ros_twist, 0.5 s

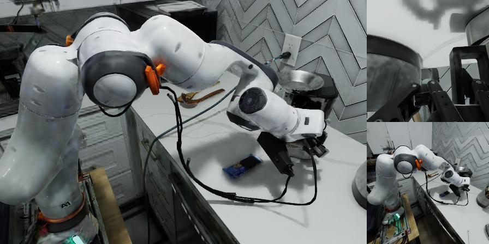R 735 -252 97, 76 -18 -63, 26 96 4, 33. Camera 112 -554 602, 37 73 -58, 88 -47 -2

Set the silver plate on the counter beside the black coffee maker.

twist: {linear: {x: -0.071, y: 0.013, z: 0.057}, angular: {x: 0.00, y: 0.00, z: 0.00}}
gripper: {position: 0.032}
